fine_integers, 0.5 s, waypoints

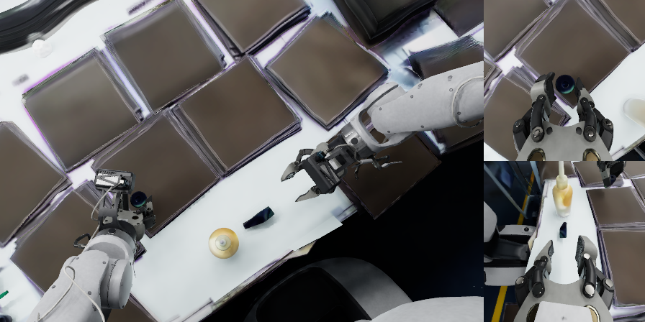R 329 -94 106, 0 89 -45, 100 0 0, 44. L 497 178 63, 49 -41 -77, -64 -77 0, 36. Camera 281 63 963, 17 -12 -98, -57 -82 0
32876,-9354,10596,-15472,-15420,-9489,4373,49746,17782,6327,25926,-9437,9309,3571

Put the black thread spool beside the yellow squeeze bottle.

32883,-9352,10607,-15477,-15426,-9501,4462,49864,17847,8384,25918,-9410,9406,0
